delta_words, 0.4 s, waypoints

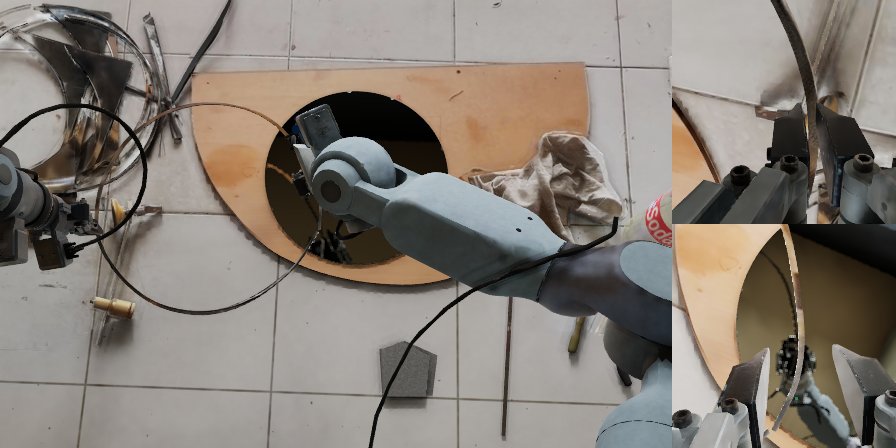R -32 1136 405, -17 92 35, 90 0 43, 36. L -375 1200 332, 24 97 6, -97 24 -10, 8. Camera 1331, 0 96 28, 100 0 0

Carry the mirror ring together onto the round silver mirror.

R right 6 down 3 tipaway 0 close 1 L right 1 up 1 away 2 tipaway 0 close 8
